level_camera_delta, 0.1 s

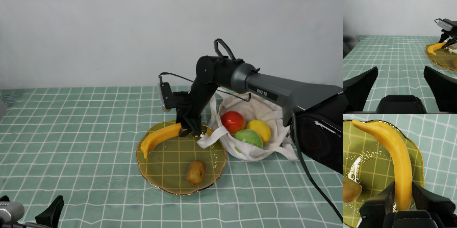R 19 481 404, -30 95 3, -21 -10 97, 32. L -264 390 151, 4 41 91, 100 -5 -3, 100. Camera 538, -1 72 69, 100 2 0

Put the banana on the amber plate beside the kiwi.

R496521498498500501468
